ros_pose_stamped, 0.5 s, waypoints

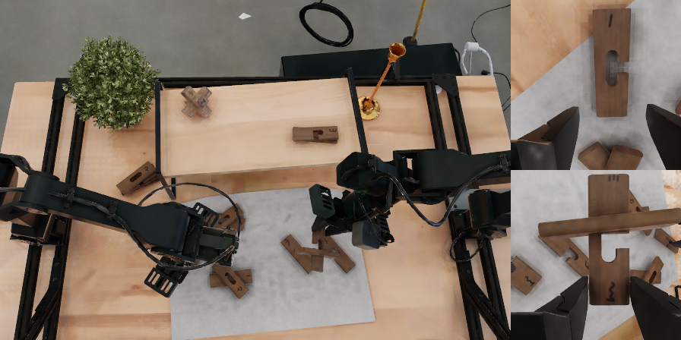R -30 -114 132, -27 58 -77, 13 81 57, 28. L -62 151 49, 1 1 -100, 85 -53 0, 45. Camera -201 26 926, 35 -2 -94, -2 -100 1
right_pose: {position: {x: -0.0295, y: -0.1137, z: 0.1319}, orientation: {x: -0.021, y: -0.940, z: -0.308, w: 0.149}}
right_gripper: {position: 0.0280}
left_pose: {position: {x: -0.0618, y: 0.1508, z: 0.0491}, orientation: {x: -0.875, y: -0.485, z: -0.006, w: 0.002}}
left_gripper: {position: 0.0452}

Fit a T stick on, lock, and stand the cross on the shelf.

right_pose: {position: {x: -0.0279, y: -0.1157, z: 0.1305}, orientation: {x: -0.017, y: -0.937, z: -0.313, w: 0.152}}
right_gripper: {position: 0.0000}
left_pose: {position: {x: -0.0606, y: 0.1518, z: 0.0439}, orientation: {x: -0.872, y: -0.489, z: -0.008, w: 0.006}}
left_gripper: {position: 0.0464}
